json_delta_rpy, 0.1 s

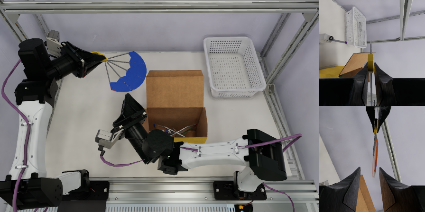R 203 109 370, 78 59 20, -2 -30 95, 33. L 336 197 417, 77 -59 -21, -1 -35 94, 8. Camera -167 1 954, 51 1 -86, 0 -100 -1

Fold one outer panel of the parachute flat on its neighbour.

{"right": {"rotation": {"roll": -0.1, "pitch": -0.1, "yaw": -0.3}, "grip": 0.39}, "left": {"grip": 0.00}}
